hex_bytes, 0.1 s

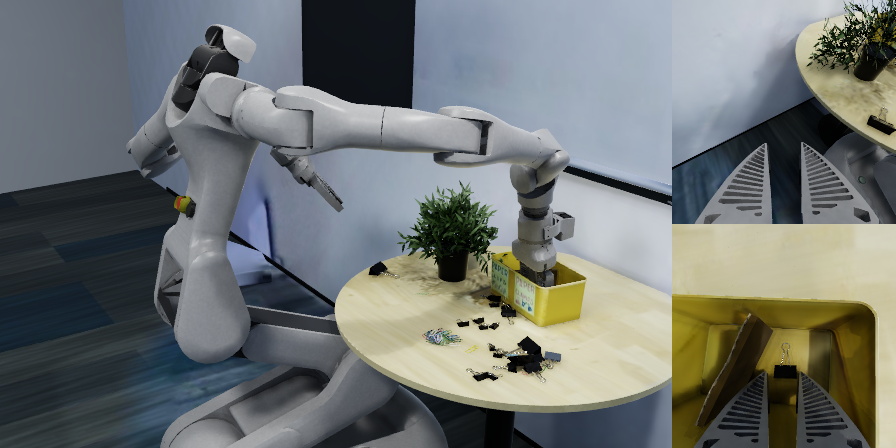R 459 788 1645, 13 97 18, 46 10 -88, 38. L 4 707 2103, 65 76 3, 5 0 -100, 40. Base. Camera 819, 0 34 94, 100 0 0

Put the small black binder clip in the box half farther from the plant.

83C7FE72A800800800AF6800800800800800800A9F800800800
